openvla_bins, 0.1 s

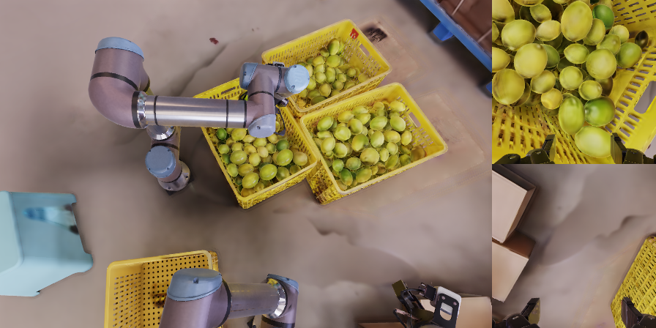R 438 355 649, 39 1 92, -57 -78 24, 88. L 80 -274 1012, -21 -10 97, -81 -54 -23, 63. Camera 1158, 0 -32 -95

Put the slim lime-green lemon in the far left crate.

128 128 128 128 128 128 255 127 128 132 128 128 128 197
